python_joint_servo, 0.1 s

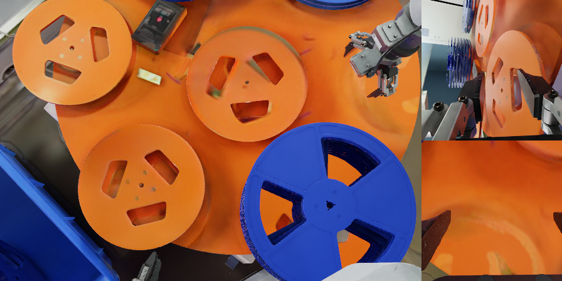R joints -136 -14 69 92 21 -3 -50, 377 -414 110, 6 19 -98, 100 -1 6, 100. L joints 65 -16 45 -105 45 0 -43, 238 148 109, 63 -72 -29, -36 5 -93, 34. Camera 178 54 1206, 20 -11 -97, -48 -88 0
right.servo_j([-2.367, -0.237, 1.208, 1.603, 0.370, -0.054, -0.874])
right.gripper.move(0.100)
left.servo_j([1.137, -0.272, 0.793, -1.840, 0.779, 0.006, -0.753])
left.gripper.move(0.034)

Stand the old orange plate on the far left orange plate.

right.servo_j([-2.481, -0.503, 1.236, 1.423, 0.464, -0.063, -0.846])
left.servo_j([1.177, -0.371, 0.793, -1.583, 0.844, 0.067, -1.028])
left.gripper.move(0.033)
